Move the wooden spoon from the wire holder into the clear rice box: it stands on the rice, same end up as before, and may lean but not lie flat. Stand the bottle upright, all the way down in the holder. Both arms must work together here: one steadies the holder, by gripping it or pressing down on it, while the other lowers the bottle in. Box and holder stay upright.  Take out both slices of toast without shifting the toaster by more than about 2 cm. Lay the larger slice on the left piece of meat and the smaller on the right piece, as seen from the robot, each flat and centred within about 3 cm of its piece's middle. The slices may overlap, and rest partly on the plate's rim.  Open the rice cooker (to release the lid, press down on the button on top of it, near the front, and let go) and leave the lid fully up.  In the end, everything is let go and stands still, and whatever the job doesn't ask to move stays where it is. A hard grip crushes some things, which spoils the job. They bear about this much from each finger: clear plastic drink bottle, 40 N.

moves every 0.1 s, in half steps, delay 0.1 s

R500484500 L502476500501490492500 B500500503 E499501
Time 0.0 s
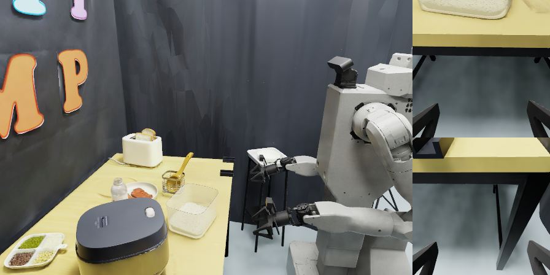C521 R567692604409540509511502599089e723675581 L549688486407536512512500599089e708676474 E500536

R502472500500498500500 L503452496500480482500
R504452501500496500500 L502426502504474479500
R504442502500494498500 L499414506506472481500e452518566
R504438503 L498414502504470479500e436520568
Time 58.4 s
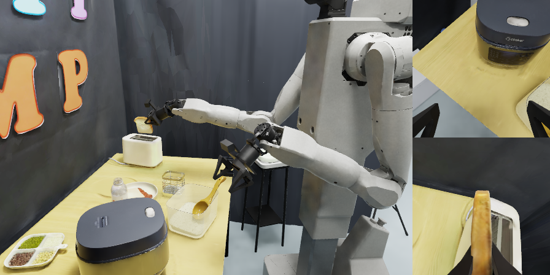C521 R418609603417547531513463592013e568601568 L512611437432564464453500588089e647622453 E500556

R508508454521488491500
R507510448518488493500
R507510444523486491500e512506497
R508510456520488493500
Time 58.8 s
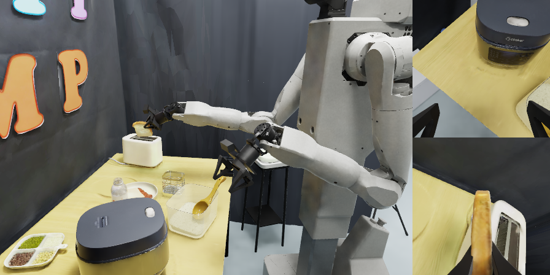C521 R419611591417547531501446584013e571603569 L512611437432564464453500588089e647622453 E500556

R507518448518488493500
R507522438522486493500
R507520444520488493500
R507526448518490493500
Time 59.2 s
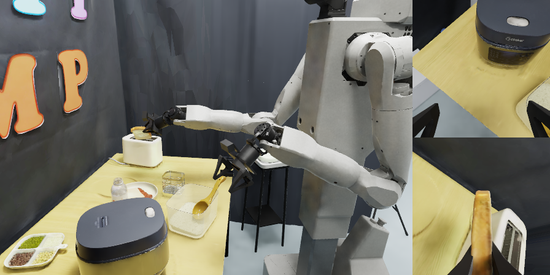C521 R420614577416546528490435575013e573604569 L512611437432564464453500588089e647622453 E500556

R507532448521490491500e505502480
R507534442521488491500e505502476
R506538432518488493500
R506542426520486493500
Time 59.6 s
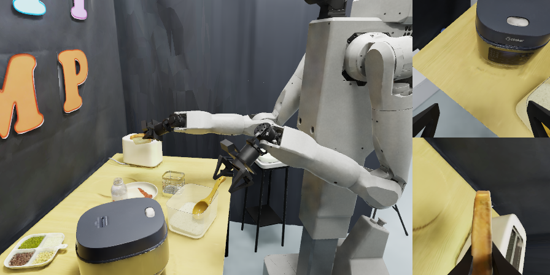C521 R420619570416546530483426565013e573605567 L512611437432564464453500588089e647622453 E500556

R506546432520486493500
R502524464512492497500
R502524466512494497500e501498474
R502530454518490495500e500498468
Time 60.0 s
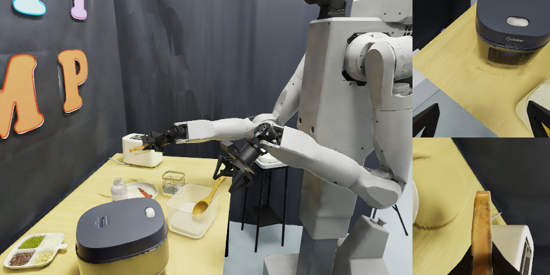C521 R421628559416545529475419552013e574605564 L512611437432564464453500588089e647622453 E500556

R504544432518486493500
R505532442510490495500
R505528452512492495500
R501528452516490495500
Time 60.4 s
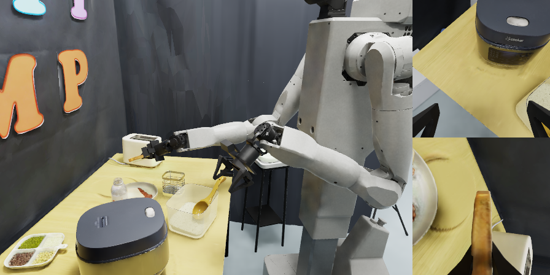C521 R422636548415546527467415541013e574605560 L512611437432564464453500588089e647622453 E500556

R501536444520488495500
R502526462512492497500e498494472
R502526456512492495500e496492466
R503534444516490495500
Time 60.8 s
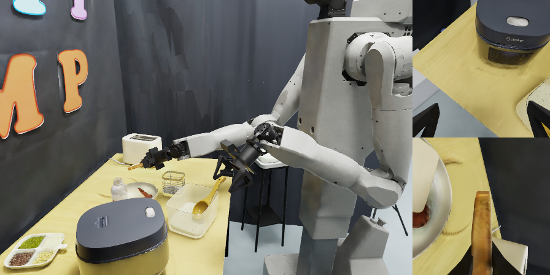C521 R423642541415545527463412530013e572604557 L512611437432564464453500588089e647622453 E500556

R504542432520486493500
R503524450512490495500
R500524470506494498500
R497528480506496500500
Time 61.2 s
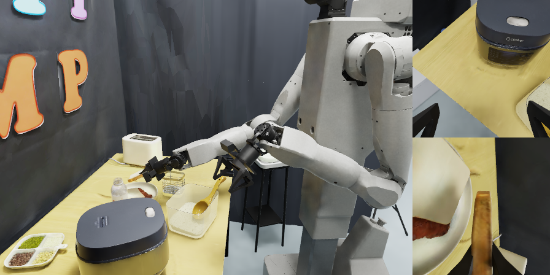C521 R424650530415546525458411518013e570602551 L512611437432564464453500588089e647622453 E500556

R499536482508498498500
R503530480506498496500
R503522478
R499512486
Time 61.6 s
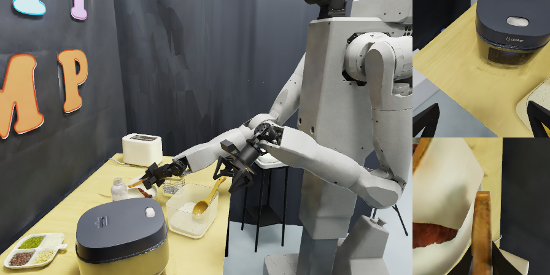C521 R424657529415546527456411513013e568601548 L512611437432564464453500588089e647622453 E500556

R496508492
R498510496
R500510494
R500512492
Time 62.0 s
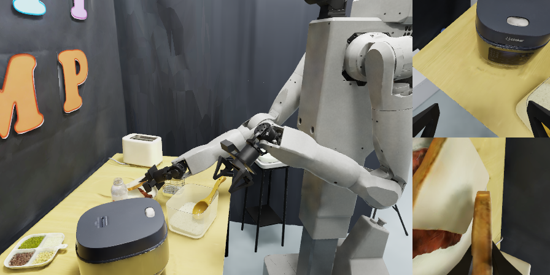C521 R423660529415545526457411512013e567599546 L512611437432564464453500588089e647622453 E500556

R501512490
R500506492
R500498492
R500496494
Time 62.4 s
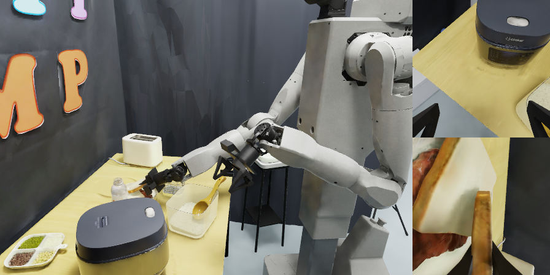C521 R423663529415545526456411512013e566598544 L512611437432564464453500588089e647622453 E500556

R498494494
R498494494
R498494494
R500494494
R500496494
R502498494
R502498494
R502498494
R502498494
R500498494
R500498494
R500496494e500498506
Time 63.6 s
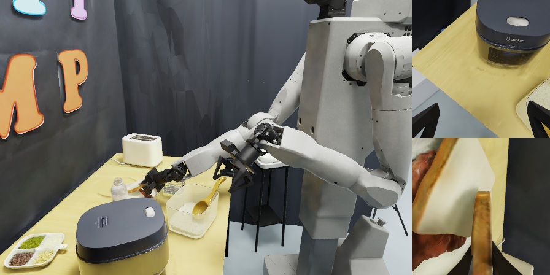C521 R423662528415545526457411512013e566598544 L512611437432564464453500588089e647622453 E500556

R500496496e500498508
R498494502
R498494508
R498494506
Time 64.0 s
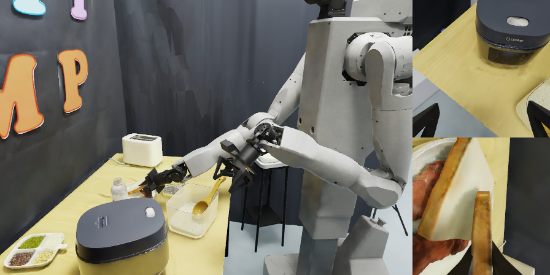C521 R423663526415545525456411513013e566598544 L512611437432564464453500588089e647622453 E500556

R500494506
R500494504
R500496504
R500498504
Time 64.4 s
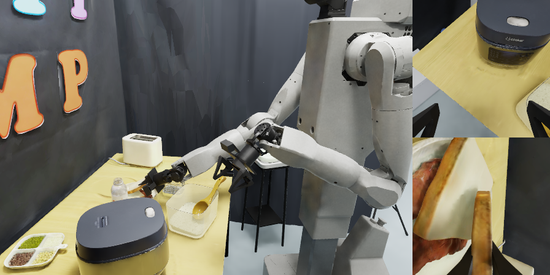C521 R423662527414545525457411513013e566598545 L512611437432564464453500588089e647622453 E500556

hold
R502498502495500488529 L484498503500504500481
R504498500491500475529 L470498508500510500481
R502490504493500474519 L445496513498518502491
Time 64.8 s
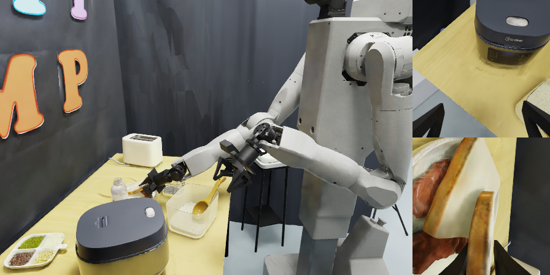C521 R424664526418552524450415515030e566598545 L510611438432564465454499589073e645622452 E500556

R500484506493502476500 L433496514496522504500
R524484497495502482500 L427496514498522502500
R549486489497500488500 L425496514498522502500
R541496490 L450492505498514504500
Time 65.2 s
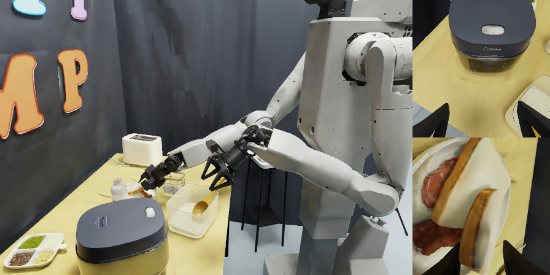C521 R426660525427565521438424520041e565598550 L498612442427564476468498595069e636621441 E500556

R558508497496500492500 L452494503496514504500
R568494500494504492500 L443500513498520502500
R542480502 L455502512498516500500
R528464508494502504500 L460490498498510502500
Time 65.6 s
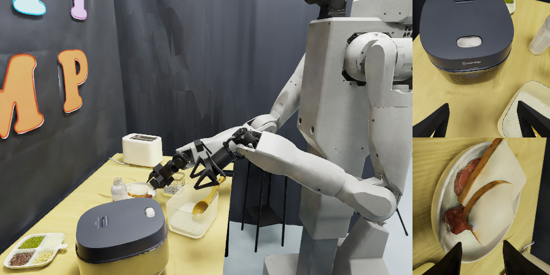C521 R438659523431569519434428523041e574605556 L486613446423563487483499598069e627619431 E500556

R523444515490504505500 L458492506498512504500
R521422521487506511500e547524515 L451500511498514502500e455472435
R515452519494504508500e538518492 L468498504498510502500e465472438
R529464512488504507500 L458490500498512504500
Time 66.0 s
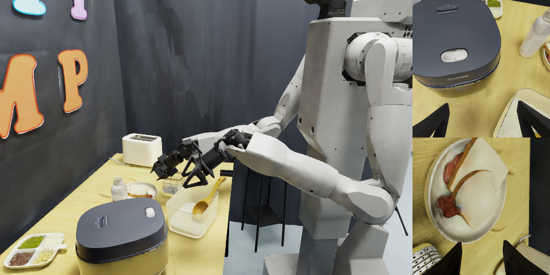C521 R439645529426565518441425530041e581609561 L479613450422562495492498600069e619616422 E500556

R554474499478502505500 L446494505496516504500
R548474509480502505500 L453500512498514502500e449460437
R539486520476504503500e563524481 L447496513498516504500e444452431
R539494528468506504500e570524470 L437496511496520504500
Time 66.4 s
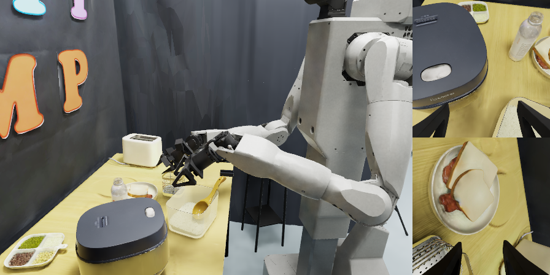C521 R448642529426566508442430541041e591614561 L471615455421561504504498600069e610610413 E500556

R528488510478504505500 L450494497496512504500
R543508488476498501500 L452492507498512504500e450460465
R546510502468502502500 L444500529500518504500e440452465
R531500518478504503500 L459506516498514500500
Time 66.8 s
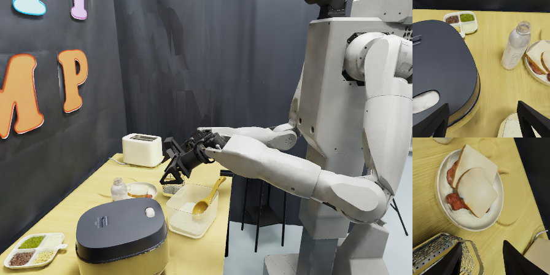C521 R453640532423564498446436555041e599617558 L462616458420559512514499599069e602604407 E500556

R537510514478502501500 L450490501498504504500
R547512513468502502500 L439492519
R533500516478504503500 L457500522
R539512512478504501500 L462502540502506500500e453478511
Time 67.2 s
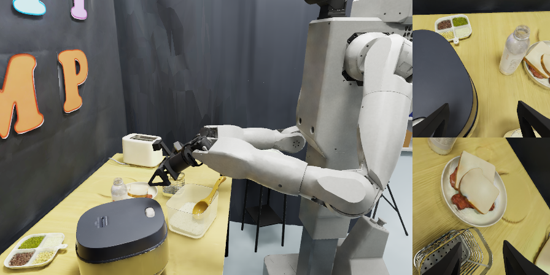C521 R459640537421560489450446567041e609620556 L452617459420559514517501598069e593599405 E500556

R546510509468502502500 L451504545502508502500e445472513
R533500512478502503500e539504510 L459502524
R537508516478504503500e543504518 L451490513498500504500
R545510519470502502500 L448498539500504502500
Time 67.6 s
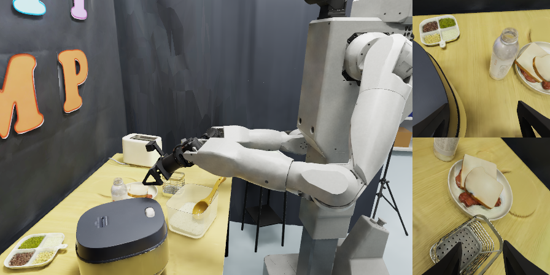C521 R466641539420556480452458577041e618621555 L445620467421559518522500598069e585597409 E500556

R531502526480504503500 L462502536
R537510516480504501500 L465504544502504500500
R542506506470502502500e548500509 L457506546502506502500e456480532
R534500510476502503500e537500518 L464510532e463480524
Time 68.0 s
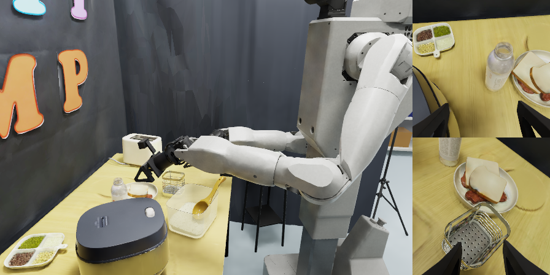C521 R473641542417547470455476586041e626622556 L436623474421559519525501597069e577595415 E500556

R533508520484502501500 L466496530
R529506524482504503500 L468496528502502502500
R529502516480502503500 L470500530
R526504503484500501500e527498518 L478502527500504500500
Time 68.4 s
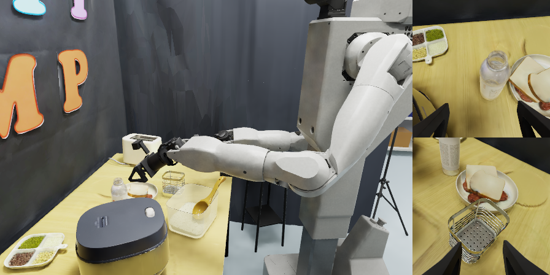C521 R477642547416542467457484589041e632622557 L431623478421558521526500597069e572592420 E500556

R522504501486500499500e525498523 L485502523
R520502509490500501500 L487498515
R517500519492504502500 L489496511
R518500509490502501500 L491500512
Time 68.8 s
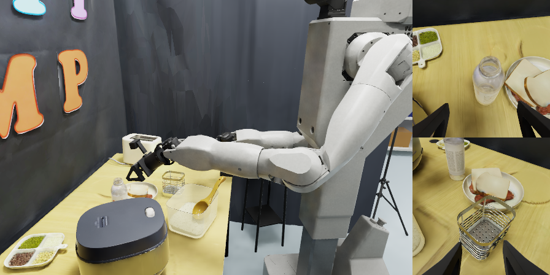C521 R482643549415538464458493591041e636622559 L428624482422558522527500596069e569591423 E500556

R518500501488500501500e519496519 L491500512500502502500
R516500501490500501500e519496523 L491500514
R514502507494500500500 L493498510
R507500510 L496496508
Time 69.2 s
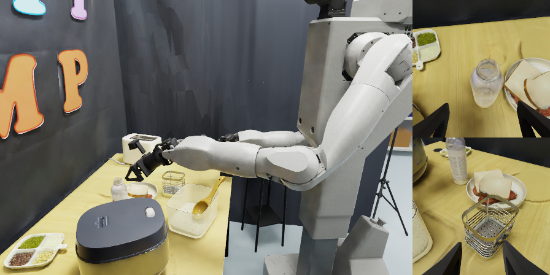C521 R484643549414534461459500591041e639622561 L427625483422558522528500596069e568591425 E500556

R504498502 L500496506
R502496498 L500496504
R502496498 L500496504
R502498498 L500498504
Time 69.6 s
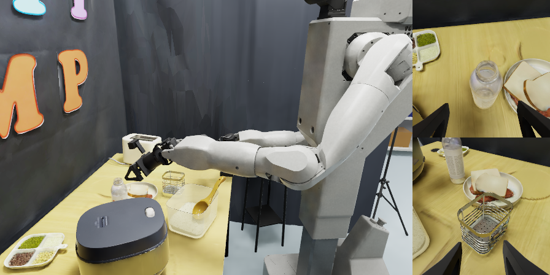C521 R484643550414534462459500591041e639622561 L426625484422558522528500596069e567591425 E500556

L500496504
L500496504
hold
L500496502
L500496502
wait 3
R482504493500500500494 L492504506
R465510486500498500494 L481512509
R449516481502498500488 L469520514
R437506481502498502488 L461524520
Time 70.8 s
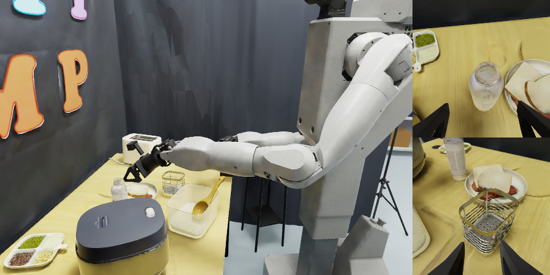C521 R482647548415535460458501591033e637622561 L424627485422558522528500596069e565590428 E500556

R447508485500500502488e449498515 L459526520
R460514492500500502488e463496518 L461522520
R480512499502498500488 L473512513
R491516512502502498491 L479508509
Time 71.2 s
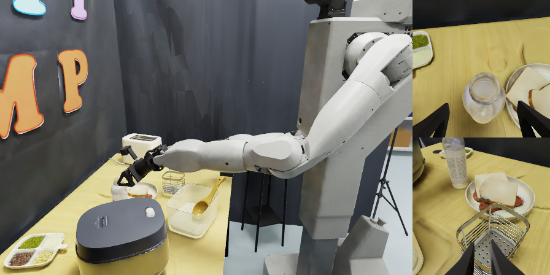C521 R473649543415533459456501590010e628622562 L416634488422558522528500596069e559586437 E500556

R496512508502502500494 L480508507
R496510504502500500495 L480512503
R498510504 L484508507
R498504504 L490502507
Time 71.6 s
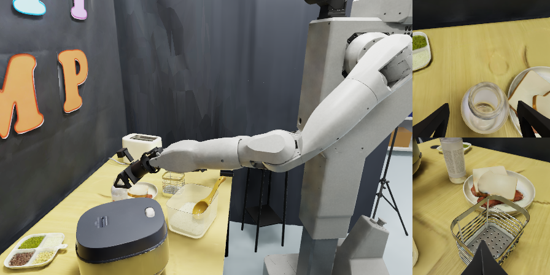C521 R473653544415534459457501590000e627622563 L413636489422558523528500596069e557584441 E500556

R498506504 L492500506
R498508504500502500504e497496516 L490504503
R498512506e497496516 L488508501
R498512506 L488506503
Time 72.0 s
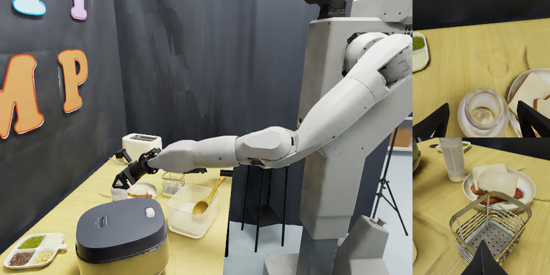C521 R473654543415533459457501590000e627622563 L411638490422558522528500596069e555583445 E500556

R498510508 L492500506
R500510506 L496496504
R500508506
R500504506
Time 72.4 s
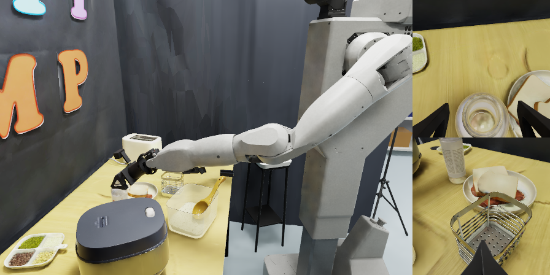C521 R472654543415532459457501590000e626622564 L410638491421558523528500596069e554581447 E500556

R500504506
R500504506
R500504506
R500504506
R500504506
R502504504
R502504504
R502502502
R502502502
R502502504
R502502504 L500496500500500500494
R502502504 L500496500500500500494
L500496500500500500488
L500498498500500500488
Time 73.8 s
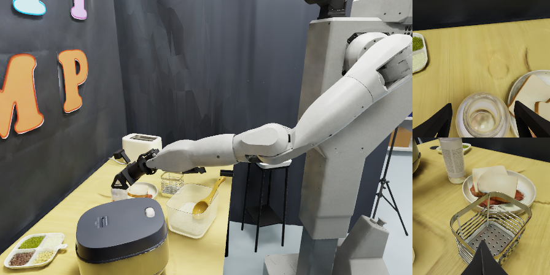C521 R472654544415533459457501590000e626622564 L410638490421558523528500596061e554581447 E500556

L502498500500500500488
L502496500500500500488
L500498498500500500488
L500496500500500500488
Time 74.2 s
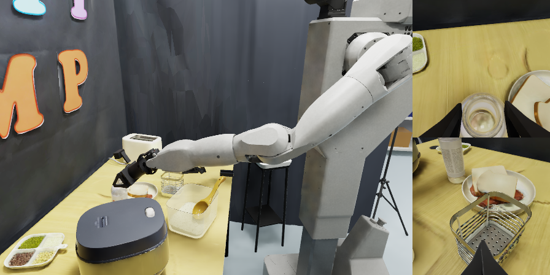C521 R472654544415533459457501590000e626622564 L410638491421558523528500596040e554581447 E500556

L500496498500500500488
L500498498500500500488
L500498498500500500494
L500498500500500500494
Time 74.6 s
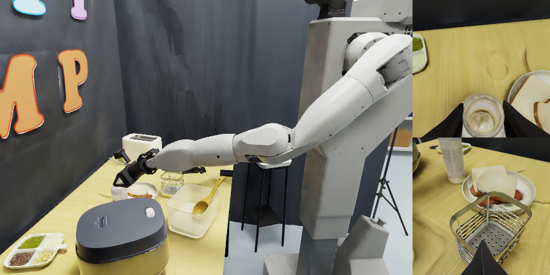C521 R472654544415533459457501590000e626622564 L410638491421558523528500596039e554581447 E500556

L502470500500500500494
L502444502500500500504
L508426506500504500500
L510422505500506500500
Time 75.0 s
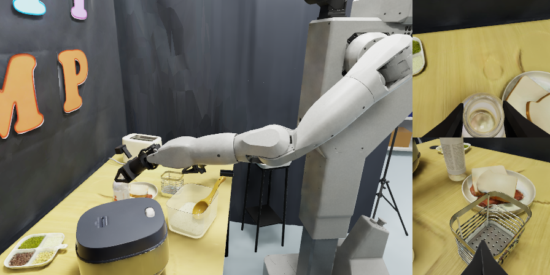C521 R472654544415533459457501590000e626622564 L411632494422558524530501595039e554582444 E500556

L512426503500506500500
L516432507500506500500
L521432517500508500500
L525430523502510500500
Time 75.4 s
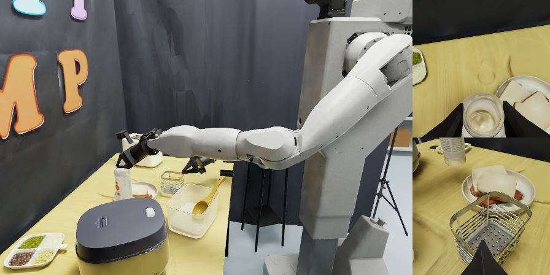C521 R472654544415533459457501590000e626622564 L414617497424558529536501593039e555581437 E500556

L532442532502514500500
L540454536500518500500
L540466536500520500500
L544482540500520500500
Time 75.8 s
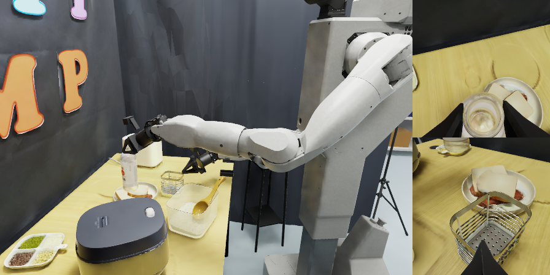C521 R472654544415533459457501590000e626622564 L420607504427557537545500589039e556581433 E500556

L548492545498522500500
L551496549500522500500
L531498526500512500500
L529500524500512500500
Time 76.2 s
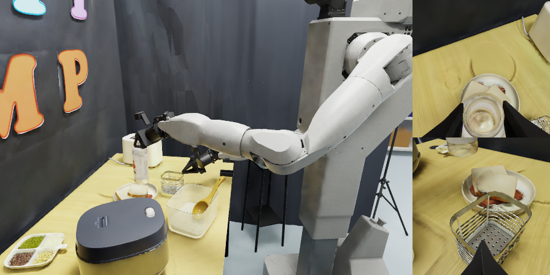C521 R472654544415533459457501590000e626622564 L430605515433557548558500581039e557581429 E500556

L540500538498518500500
Re499496510 L551500549498524500500
Re499496510 L530494530500514500500
L528492530500512500500
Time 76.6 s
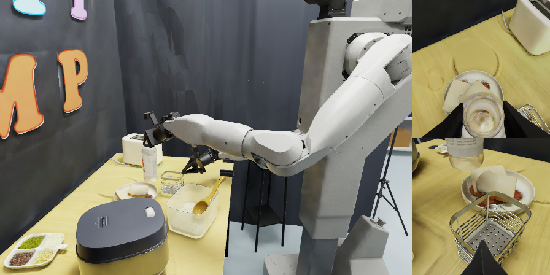C521 R471654544415533460457500590000e626622565 L440608524442558557569500572039e558582428 E500556

L536492538500516500500
R502498496 L545492549500522500500
R500498496 L530494532500514500500
L526490530500512502500
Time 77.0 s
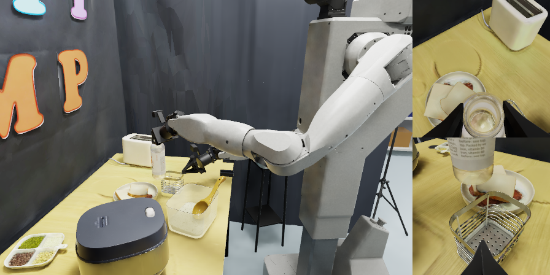C521 R471654544415533460457500590000e626622565 L447608532449559563577499563039e557581427 E500556

R500498496 L532492536500516502500
L534486540502518502500e490482495
L528490534502514502500
L513488517500508502500
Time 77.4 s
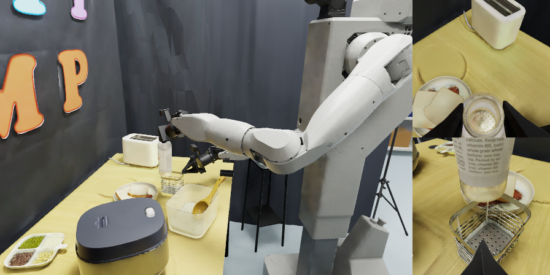C521 R471654544415533460457500590000e626622565 L453608539454558567583500556039e557580427 E500556

L509490511500506500500
L511490511500506500500
L511490513500506500500
L511494513
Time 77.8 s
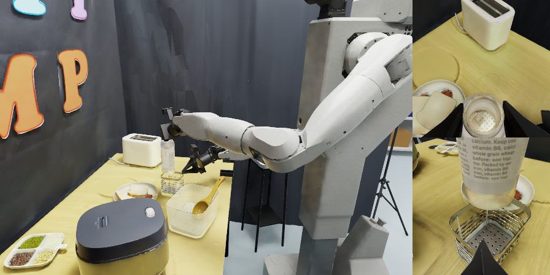C521 R471654544415533460457500590000e626622565 L455607541458558570585500552039e556579427 E500556

L509494513500504502500
L509494511500506502500
L511494513
L507492510502504500500
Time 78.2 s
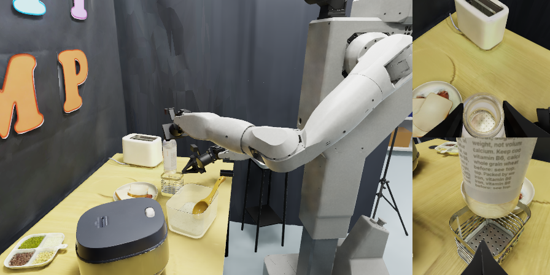C521 R471654544415533460457500590000e626622565 L458608543460558571587500549039e556579427 E500556

L504490508e494488498
L502492504e494488498
L498490500
L496492498
